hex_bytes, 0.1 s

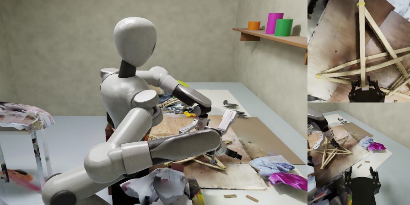R 303 542 860, 50 58 64, 79 1 -62, 69. L 279 767 1274, 2 100 1, -57 0 82, 31. Camera 818, 0 35 94, 100 0 0

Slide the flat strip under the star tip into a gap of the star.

8008008008008008000008018087B48008008008A8
